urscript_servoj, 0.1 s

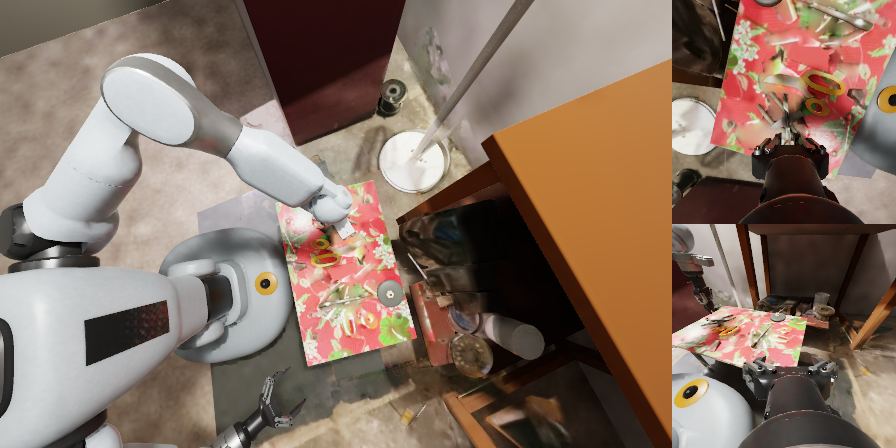R joints -120 74 70 137 20 -32 -36, 300 -317 135, 78 23 -59, 29 -96 0, 102. L joints 132 69 -63 -82 -77 42 35, 520 185 74, -2 6 -100, -95 -32 -1, 26. Camera 504 40 888, 4 14 -99, 97 -23 0
servoj([-2.0937, 1.2940, 1.2270, 2.3885, 0.3442, -0.5669, -0.6264]) # right
rq_move(0) # right
servoj([2.3112, 1.2100, -1.0991, -1.4338, -1.3446, 0.7301, 0.6028]) # left
rq_move(191) # left

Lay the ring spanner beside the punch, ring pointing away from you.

servoj([2.2982, 1.2618, -1.0262, -1.4291, -1.4455, 0.6896, 0.5695]) # left
rq_move(192) # left
